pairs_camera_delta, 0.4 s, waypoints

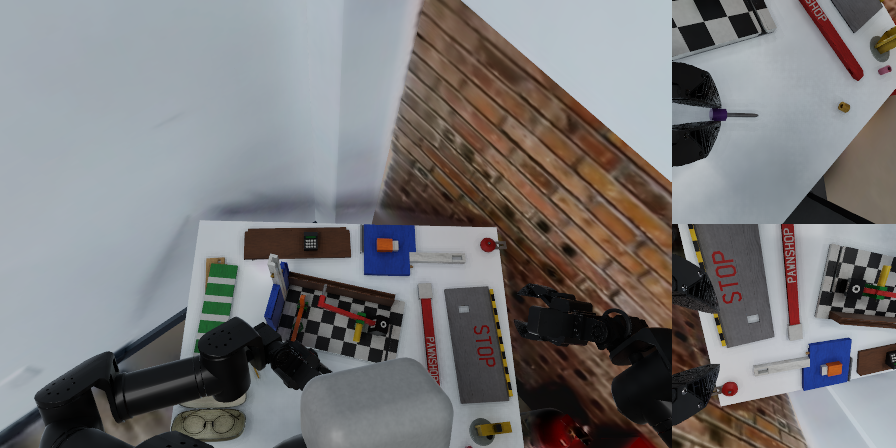R 386 176 1047, -31 -2 95, 16 -99 3, 51. L -21 371 1136, 44 56 70, -63 75 -21, 12. Camera 1248, 2 -41 -91

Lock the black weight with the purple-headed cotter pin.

R: position x=+0 y=+0 z=+0 grip=+1 | L: position x=+36 y=-33 z=-5 rotation rx=+14.2 ry=+5.3 rz=+22.0 grip=-12
